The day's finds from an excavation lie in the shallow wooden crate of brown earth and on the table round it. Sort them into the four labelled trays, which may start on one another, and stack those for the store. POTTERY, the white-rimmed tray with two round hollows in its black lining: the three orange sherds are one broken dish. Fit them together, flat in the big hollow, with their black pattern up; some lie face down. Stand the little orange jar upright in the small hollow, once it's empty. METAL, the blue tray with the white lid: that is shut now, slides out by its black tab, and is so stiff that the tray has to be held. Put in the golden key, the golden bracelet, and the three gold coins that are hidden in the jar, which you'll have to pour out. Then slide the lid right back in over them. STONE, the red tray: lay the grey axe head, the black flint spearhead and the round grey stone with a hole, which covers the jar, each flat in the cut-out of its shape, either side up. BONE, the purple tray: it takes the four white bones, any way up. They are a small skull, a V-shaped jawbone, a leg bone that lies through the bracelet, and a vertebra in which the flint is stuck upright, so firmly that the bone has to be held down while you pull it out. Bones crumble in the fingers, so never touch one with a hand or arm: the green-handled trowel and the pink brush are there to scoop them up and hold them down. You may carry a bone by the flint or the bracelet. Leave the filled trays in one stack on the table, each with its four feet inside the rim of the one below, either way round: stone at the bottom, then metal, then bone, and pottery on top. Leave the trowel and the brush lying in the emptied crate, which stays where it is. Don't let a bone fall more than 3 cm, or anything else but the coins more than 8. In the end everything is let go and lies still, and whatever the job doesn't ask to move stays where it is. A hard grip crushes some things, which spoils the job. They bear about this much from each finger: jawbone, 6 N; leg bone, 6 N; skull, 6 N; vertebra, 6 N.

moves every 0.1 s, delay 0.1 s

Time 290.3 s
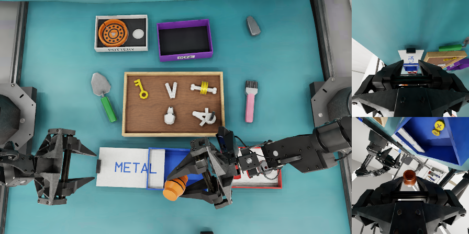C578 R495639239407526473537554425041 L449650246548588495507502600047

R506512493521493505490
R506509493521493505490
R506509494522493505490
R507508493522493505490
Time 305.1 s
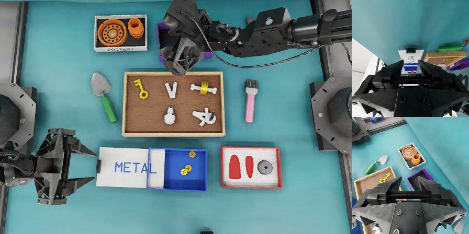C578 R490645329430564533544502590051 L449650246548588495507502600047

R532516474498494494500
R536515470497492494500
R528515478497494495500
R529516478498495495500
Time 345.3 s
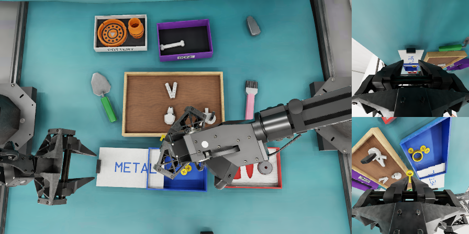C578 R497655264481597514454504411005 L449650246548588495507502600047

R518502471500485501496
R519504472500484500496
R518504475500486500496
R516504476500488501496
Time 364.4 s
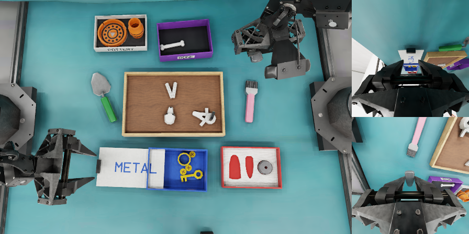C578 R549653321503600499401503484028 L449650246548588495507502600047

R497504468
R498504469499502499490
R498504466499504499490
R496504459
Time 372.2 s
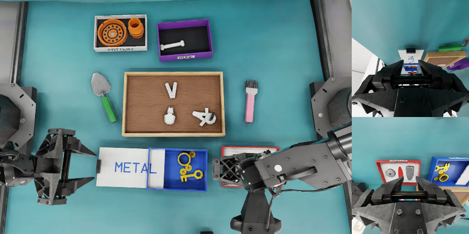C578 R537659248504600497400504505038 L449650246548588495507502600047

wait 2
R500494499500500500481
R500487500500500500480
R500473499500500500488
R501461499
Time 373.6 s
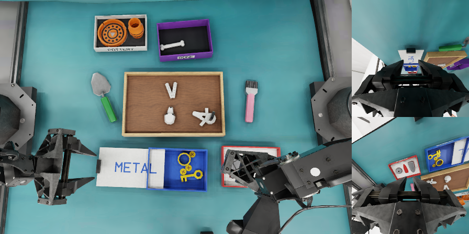C578 R538640247503600496408504539019 L449650246548588495507502600047

R505502494500521499500
R506502493500521500500
R506502493500521500500
R508503493500520500500
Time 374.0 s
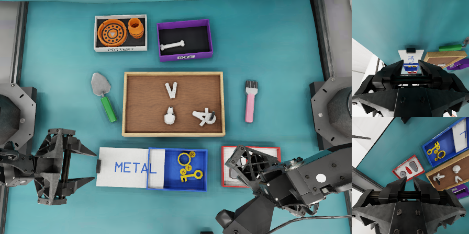C578 R539639245501600496425504566019 L449650246548588495507502600047

R508504494501521499500
R508504495501521499500
R509504495501521499500
R508504495500521499500
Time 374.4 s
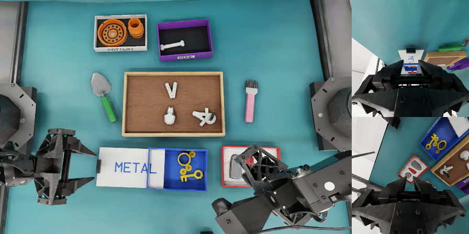C578 R541639243500600496444503583019 L449650246548588495507502600047

R508505495500520499500
R508505495500521499500
R509504495501521499500
R509504495501521499500
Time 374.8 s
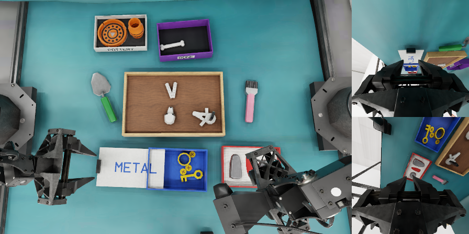C578 R543639242499600496470504595019 L449650246548588495507502600047

R509506495501520499500
R508509496501519499500
R506520497501515500500
R506530498501511499500
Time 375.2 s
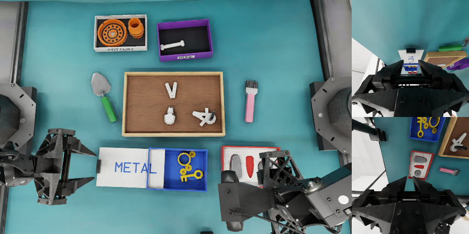C578 R545640239497600496499504600019 L449650246548588495507502600047

R505526500501506499500
R505528500502502498500
R504529501
R505529501502499498500
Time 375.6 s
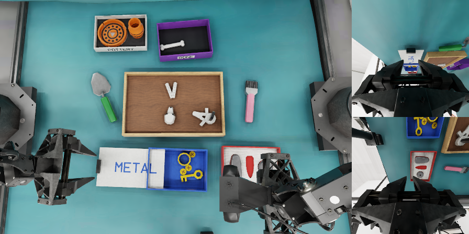C578 R545646239496600496505505600019 L449650246548588495507502600047

R505526502
R505523502
R505520502502500498500
R505519503502500497500
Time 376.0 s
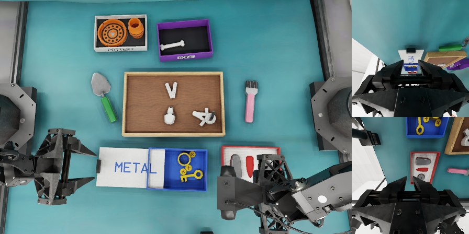C578 R545652239496600495506505600019 L449650246548588495507502600047

R505518502502499497500
R505518502502499498500
R506518503502499498500
R506515503502499498500
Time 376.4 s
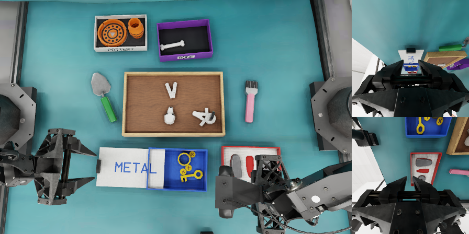C578 R545655239496600495506505600019 L449650246548588495507502600047

R505512503502499498500
R505511502502499498500
R506510503502499497500
R506510503502499497500
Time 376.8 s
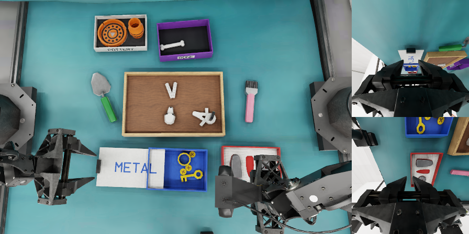C578 R545656239496600495506505600019 L449650246548588495507502600047

R506509503502499498500
R505507503
R502504501
R501502500
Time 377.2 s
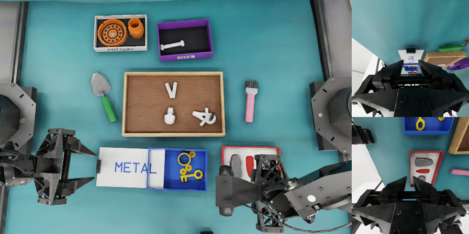C578 R546658239497600497506503600019 L449650246548588495507502600047

hold
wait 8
R500504500
R500507500
R499512500
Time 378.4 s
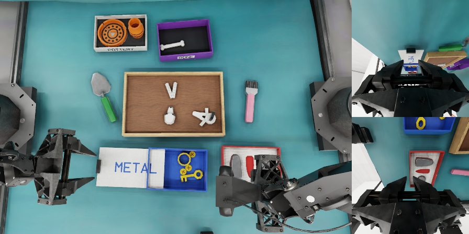C578 R547659239498600497505503600019 L449650246548588495507502600047

R499513500
R498512502
R500508502
R500507502
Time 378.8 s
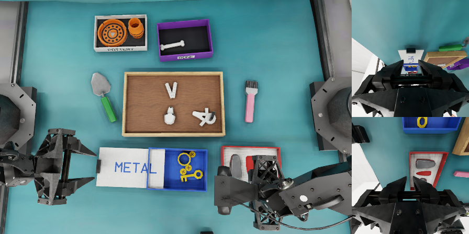C578 R547663239498600497505503600019 L449650246548588495507502600047

R499507501
R499508501
R499507501
R499506501
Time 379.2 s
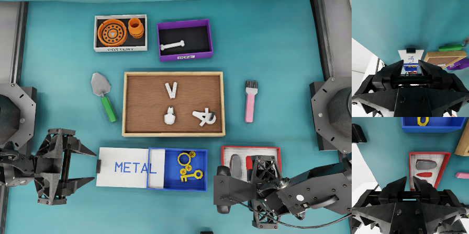C578 R547666239498600497505503600019 L449650246548588495507502600047

R499505502
R499503501
R500502502
R499500502
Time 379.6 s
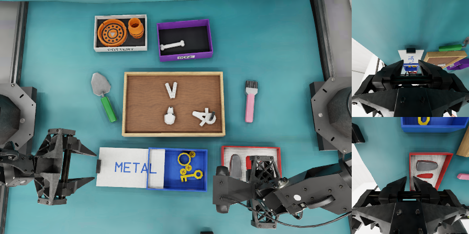C578 R546667239498600497505503600019 L449650246548588495507502600047

hold
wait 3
R499500501500500500482
R499500500500500500482
R499500500500501500494
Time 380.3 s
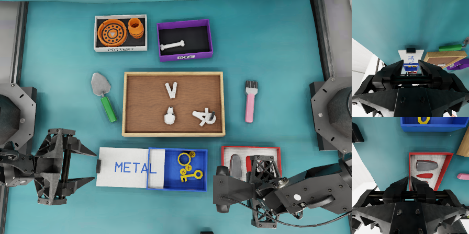C578 R547667240498600497505503600005 L449650246548588495507502600047

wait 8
R499498500
R500498500
R499494500
R499490500
R501481498499498500498
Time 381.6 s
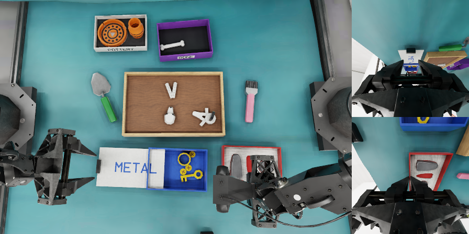C578 R547667240499600498506502600003 L449650246548588495507502600047

R499472496499496502498
R500457494498493503498
R503448492498489503498
R506442490498484503498
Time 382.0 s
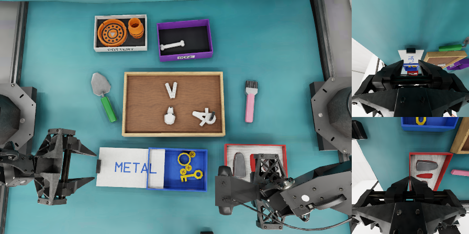C578 R548659241500600499502501600003 L449650246548588495507502600047

R510441489498481502498
R512451488498479502498
R512460488498478502498
R512474488498478503498
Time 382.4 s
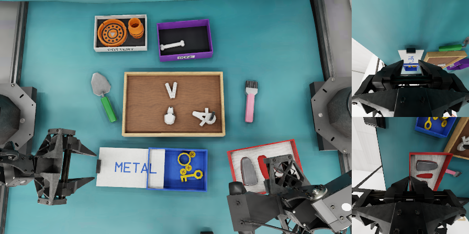C578 R551643239501600499480501598003 L449650246548588495507502600047

R513483488498478502498
R513498488498477502498
R513507489498477502498
R514522490498479502498
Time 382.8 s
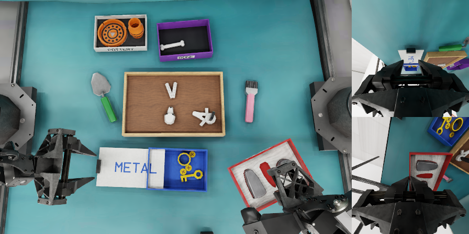C578 R555641235501600498452502588003 L449650246548588495507502600047

R514532492498481501498
R512530493499486500498
R510529494499489500498
R508527495500490500498
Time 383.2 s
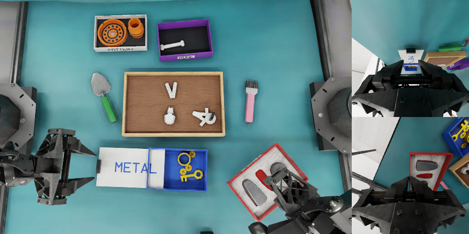C578 R558650233500600497439503579003 L449650246548588495507502600047

R507525495500491500498
R507520495500493500498
R506514496499494500498
R506511497499495500498
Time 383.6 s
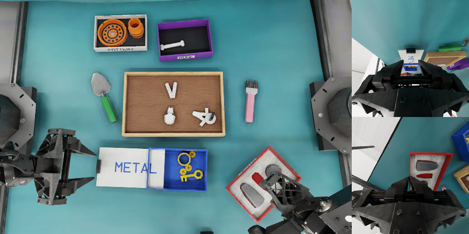C578 R559658232500600497433503574003 L449650246548588495507502600047

R505510497500496500498
R506511498500497500498
R505510497499496500498
R505510498500496500498
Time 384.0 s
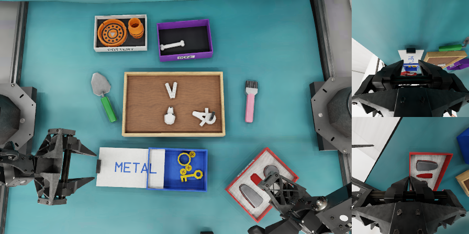C578 R559661232500600497431503573003 L449650246548588495507502600047

R505506498500497500498
R505505498
R504505498
R504504498
